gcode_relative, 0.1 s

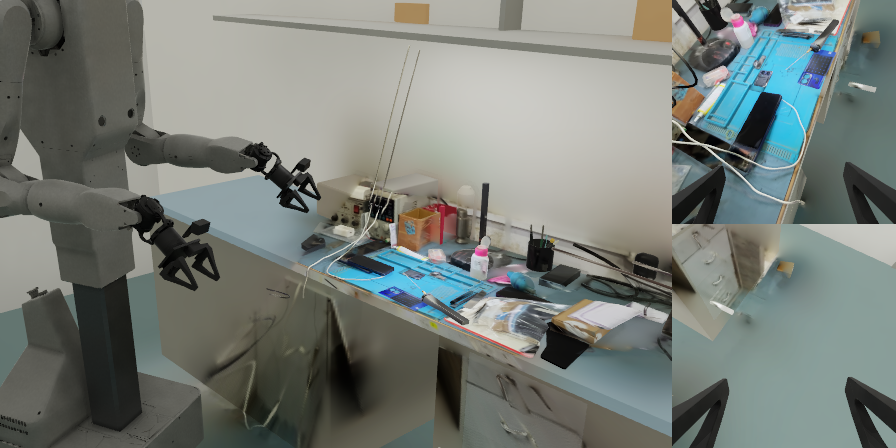R 593 -297 226, 78 -8 -62, 0 -99 13, 89. L 592 289 234, 78 9 -61, -1 -99 -16, 89. Base. Camera 1418 -1483 879, -36 87 -34, 92 39 0

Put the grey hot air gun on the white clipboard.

M100 (base) 5.0 -0.3 0.0
